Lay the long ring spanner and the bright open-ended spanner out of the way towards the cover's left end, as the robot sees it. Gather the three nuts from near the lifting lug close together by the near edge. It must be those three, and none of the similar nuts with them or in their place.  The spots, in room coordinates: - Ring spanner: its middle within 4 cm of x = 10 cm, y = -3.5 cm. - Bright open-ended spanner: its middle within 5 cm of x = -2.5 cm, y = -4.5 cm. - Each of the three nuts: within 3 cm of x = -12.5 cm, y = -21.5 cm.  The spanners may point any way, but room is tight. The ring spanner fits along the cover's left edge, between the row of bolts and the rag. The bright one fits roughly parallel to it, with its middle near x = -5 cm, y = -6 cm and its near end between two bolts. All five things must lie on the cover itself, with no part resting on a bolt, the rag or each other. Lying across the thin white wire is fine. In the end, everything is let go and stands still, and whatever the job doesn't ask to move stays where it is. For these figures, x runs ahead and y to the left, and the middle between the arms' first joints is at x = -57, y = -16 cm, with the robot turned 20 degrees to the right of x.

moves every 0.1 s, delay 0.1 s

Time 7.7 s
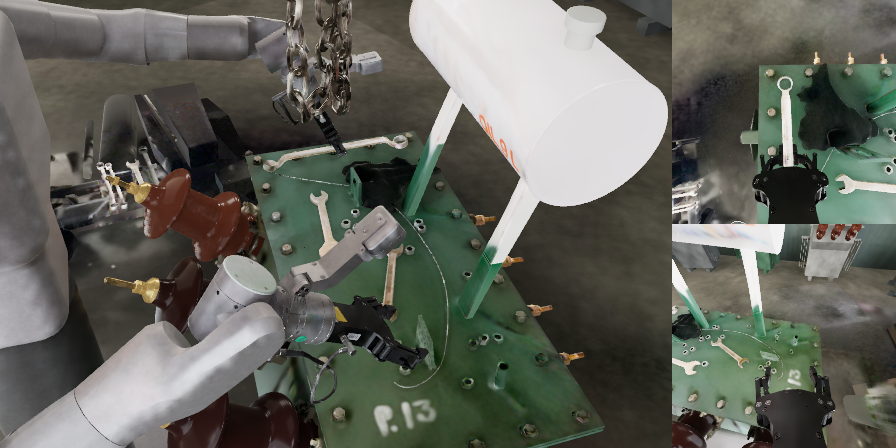C541 R517667390573559536545499411071e410659325 L497701536541591512529499404017e393629519

L499504500500500500511e501492504
L499500503501500501510
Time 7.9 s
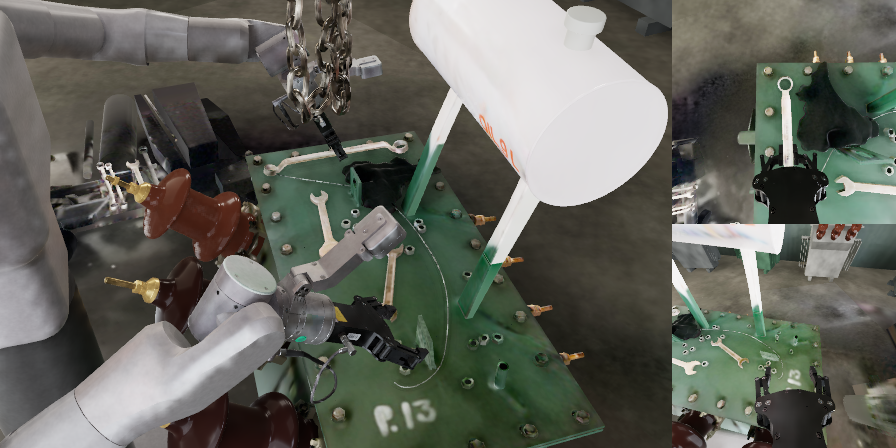C541 R517667390573559536545499411071e410659325 L497702536541590512529499404026e394628519

L499500502
L498501500
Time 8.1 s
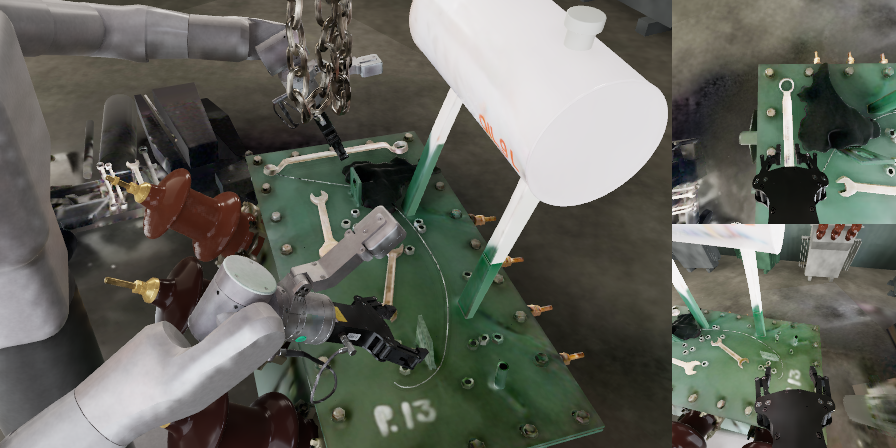C541 R517667390573559536545499411071e410659325 L497701536541590512530500404027e394628520

L498502499
L499502499
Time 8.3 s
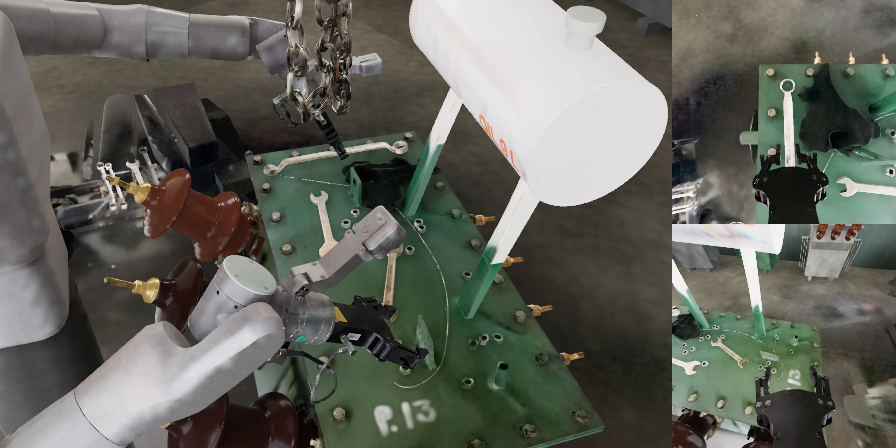C541 R517667390573559536545499411071e410659325 L497701536541591512530500405027e394628520

L499502499
L498502499
L498502499
L498502499
L498502499
L498502499
L499502500
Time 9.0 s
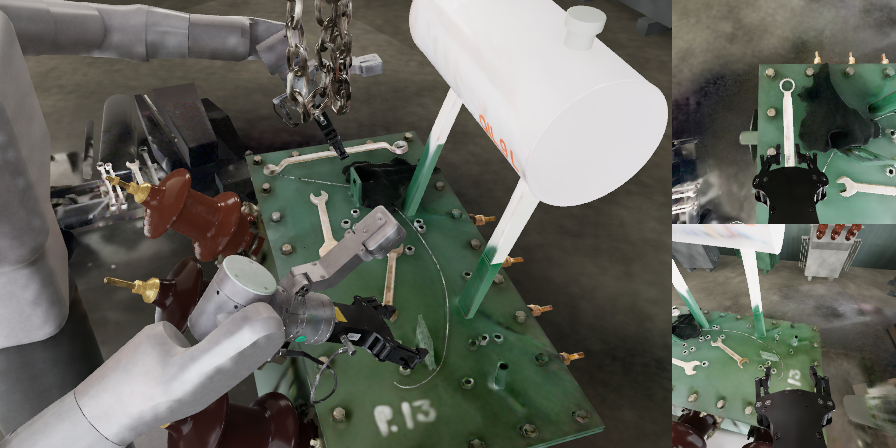C541 R517667390573559536545499411071e410659325 L497701536540591512529500404027e394628520

hold
hold
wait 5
